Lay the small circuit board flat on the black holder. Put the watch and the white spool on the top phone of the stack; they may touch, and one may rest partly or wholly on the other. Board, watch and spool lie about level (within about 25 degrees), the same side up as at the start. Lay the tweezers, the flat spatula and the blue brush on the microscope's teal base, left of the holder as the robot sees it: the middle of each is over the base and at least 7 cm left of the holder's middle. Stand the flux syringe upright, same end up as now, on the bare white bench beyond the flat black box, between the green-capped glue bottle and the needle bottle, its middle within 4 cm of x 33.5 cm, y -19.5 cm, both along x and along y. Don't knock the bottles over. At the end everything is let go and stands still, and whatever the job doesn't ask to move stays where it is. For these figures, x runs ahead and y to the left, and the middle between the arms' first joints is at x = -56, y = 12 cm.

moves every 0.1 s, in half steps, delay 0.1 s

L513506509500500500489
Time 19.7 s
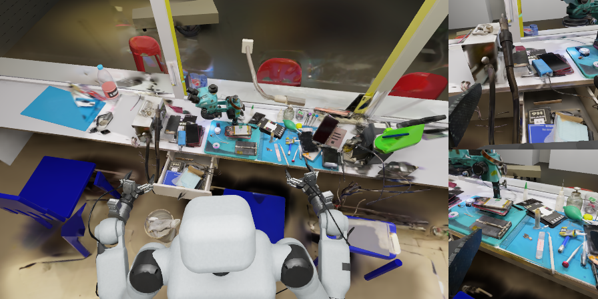C558 R580750388474525593596498528101e592762231 L408751383518526595598503481101e409763227

L526514520500500500489
L542520531498502500482e469494516
L551524538498502500488e456490523
L559528540496504500483
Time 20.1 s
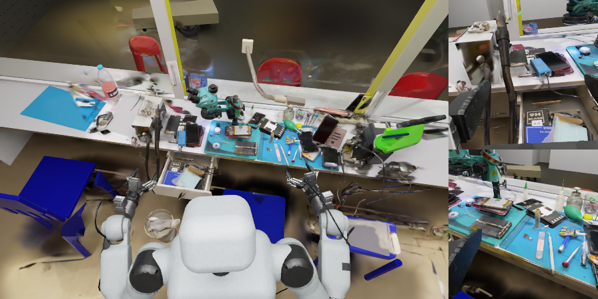C558 R580750388474525593596498528101e592762231 L412754387517527595598503481085e406764230

L559528540494506500488
L555528540492504501482e456500549
L553528540494504500488e450494554
L559530540492506503490
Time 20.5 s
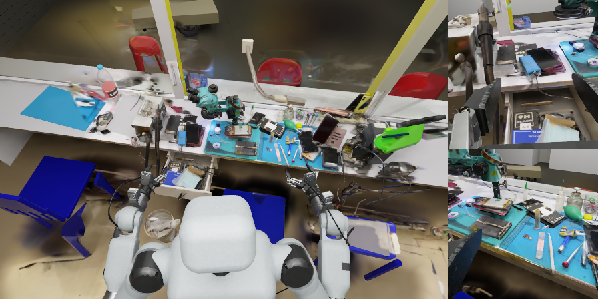C558 R580750388474525593596498528101e592762231 L423759395519531593598502479065e399764239

L555530540492504503500
L555524542494504500500e465500567
L555528542494504500500e459494569
L555530540492504503500
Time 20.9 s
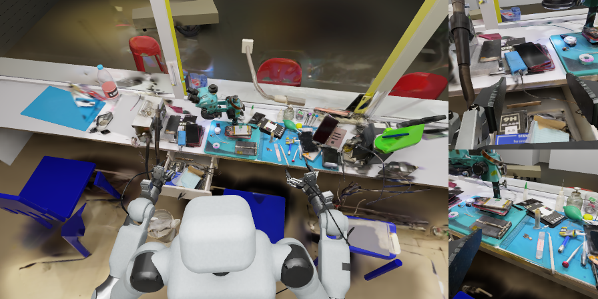C558 R580750388474525593596498528101e592762231 L435766404521536591597502477058e393766253

L555530540492504501500
L555524542494504500500e485504573
L553526542494504502500e482496576
L553528540494504502500
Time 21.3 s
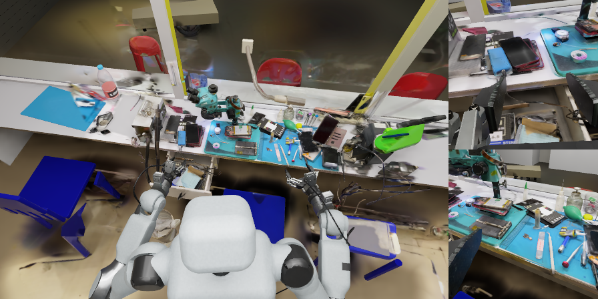C558 R580750388474525593596498528101e592762231 L446772412522541588597502474058e391768267

L553530540492504501500
L553530542492504503500e504504574
L551526544494502502500e498496576
L551528542494504502500
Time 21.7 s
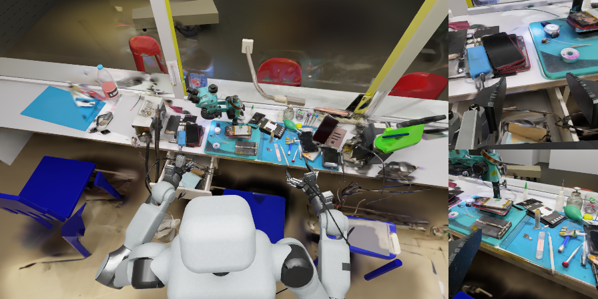C558 R580750388474525593596498528101e592762231 L455777419524546586596502473058e392769279

L553528542494504500500
L551528542492502503500
L551528542492502503500e508488576
L551528542494504502500
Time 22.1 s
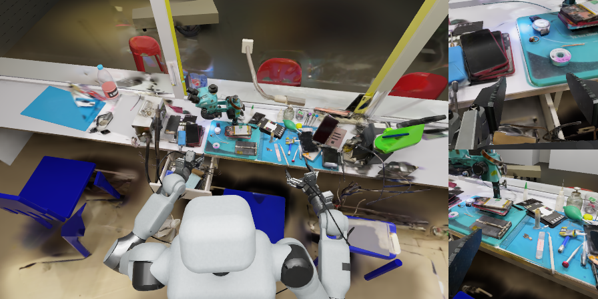C558 R580750388474525593596498528101e592762231 L466783428525550583596501471058e396770293

L549528540494504502500
L545526537494502502500e517488561
L539522535494502502500e510482557
L534520530
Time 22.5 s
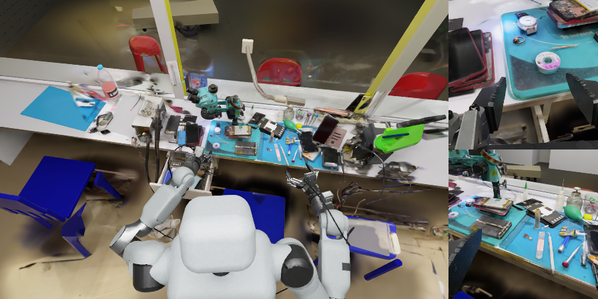C558 R580750388474525593596498528101e592762231 L476788435526554580595501468058e400768305

L530518528
L526516522498500500500e505482540
L522514520e495472542
L509506515
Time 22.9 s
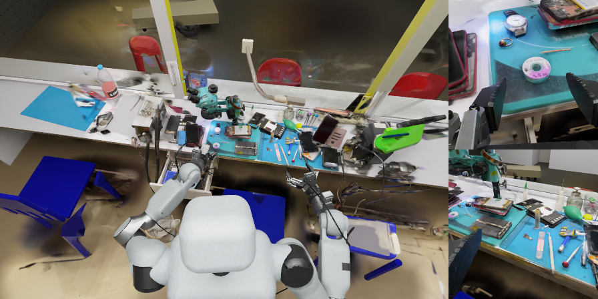C558 R580750388474525593596498528101e592762231 L482791440527555579595500468058e402766313

L509508511
L513508511e494478527
L511506509e486470531
L505506510
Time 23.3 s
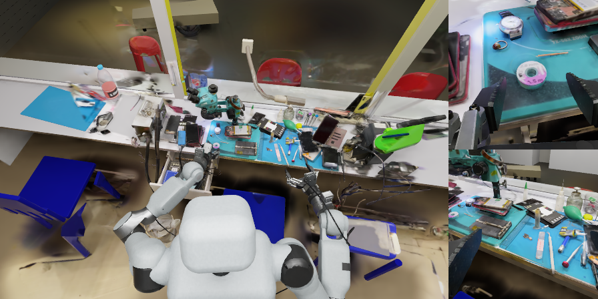C558 R580750388474525593596498528101e592762231 L485793442527556579595500468058e401763317

L505506510
L509504509e494478523
L509504509e490472527
L505504512
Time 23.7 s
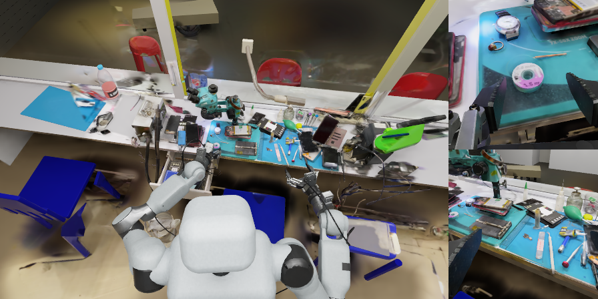C558 R580750388474525593596498528101e592762231 L487794444527555579595500468058e400759321

L502504506
hold
hold
hold
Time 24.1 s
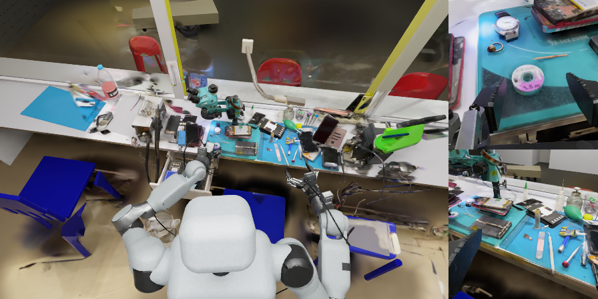C558 R580750388474525593596498528101e592762231 L487795444527556579595501468058e400758323

L499510516
L500520528
L498526530
L498526528498500502500e506482528
L500524522e502478526
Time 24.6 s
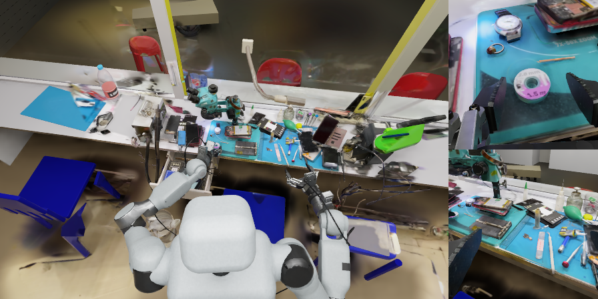C558 R580750388474525593596498528101e592762231 L488798449527556579595500468058e402758325

L497520516
L501520508
L500518504
L500508502500500500470
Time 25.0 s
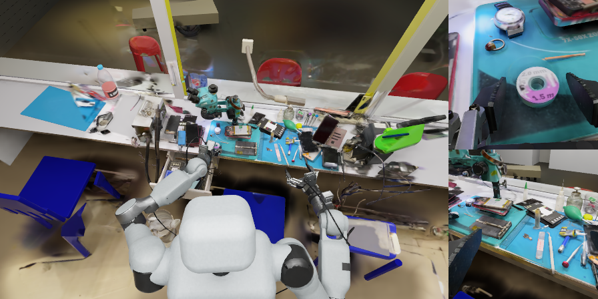C558 R580750388474525593596498528101e592762231 L488802452526556578595501468058e403755328

L500504500500500500470
L502502500500500500479
L500502500500500500489e498494504
L500502500500500500489e496492504
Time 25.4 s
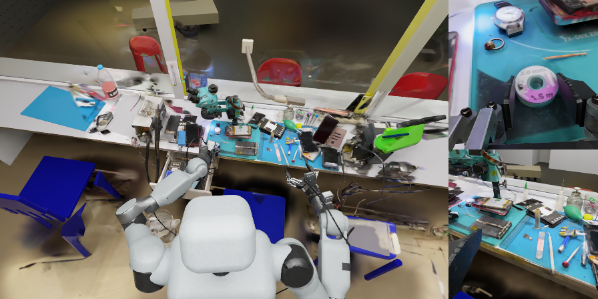C558 R580750388474525593596498528101e592762231 L488803452526556578595501468040e403755328

L496502500500500500489
L496494500
L498484500
L502468500
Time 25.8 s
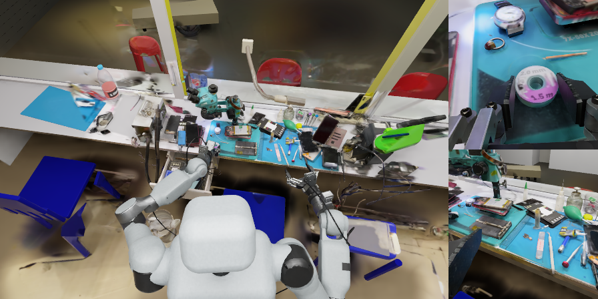C558 R580750388474525593596498528101e592762231 L487802452526557578595501468040e402754329

L502456502
L502468502
L502486502e495486508
Le495488508
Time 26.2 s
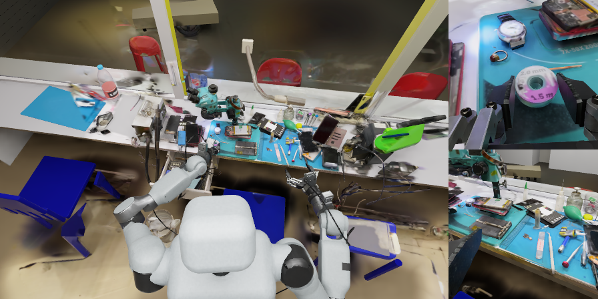C558 R580750388474525593596498528101e592762231 L488797452526556578595500468040e402753330

hold
hold
hold
L486494505
L471492510500498500490
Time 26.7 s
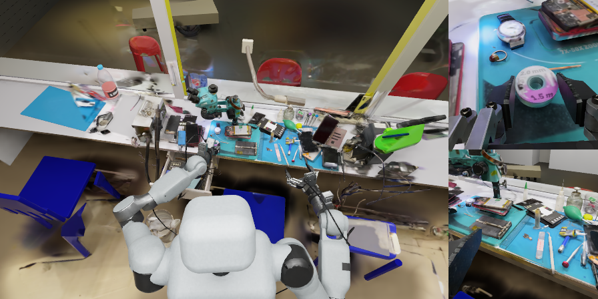C558 R580750388474525593596498528101e592762231 L487797452527556578595500468040e400752330

L451490516500494502490
L443490518500492500490
L436494523500492500490
L434496523500490500490e476478498
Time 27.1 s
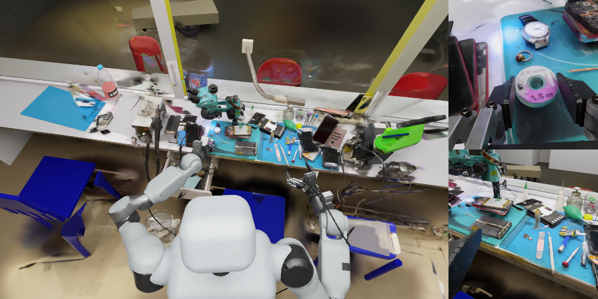C558 R580750388474525593596498528101e592762231 L478795455523556579596501471040e397750329

L438496523500490500490e478478498
L441498520502492502490
L447500516502494500490
L451502516500494500490
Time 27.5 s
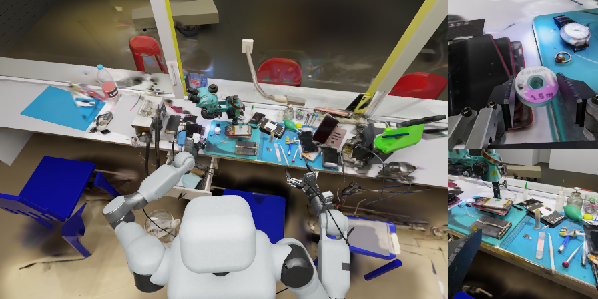C558 R580750388474525593596498528101e592762231 L466795459518556581597501477040e394747328

L457502515500494500490
L463502513
L467504511500496500490
L469506510
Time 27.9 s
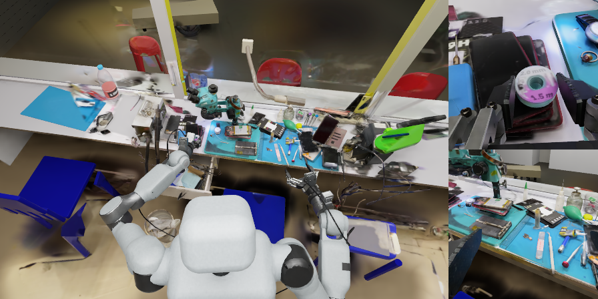C558 R580750388474525593596498528101e592762231 L456796462515556581598501481040e392746327

L484504507
L486506505
L486508505e492488503
L488508505e492486503
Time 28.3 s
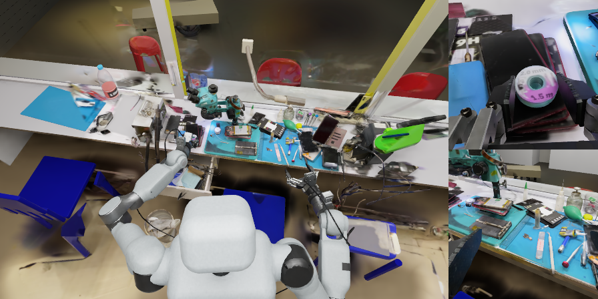C558 R580750388474525593596498528101e592762231 L454796463515556582598501482040e391745327

L490512503
L496512502
L496512500
L500514500
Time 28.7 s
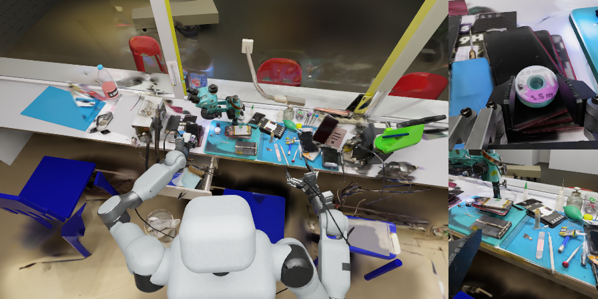C558 R580750388474525593596498528101e592762231 L452798463514556582598501482040e390744327

L502516498
L502514498500502500515
L502508498500502500515
L502506498498500500511
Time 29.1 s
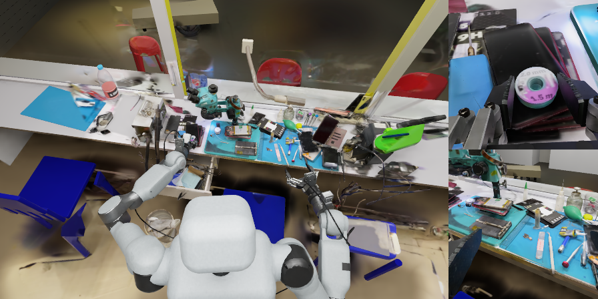C558 R580750388474525593596498528101e592762231 L452800463515555582598501481046e390744327

L500506498
L502504500
hold
hold
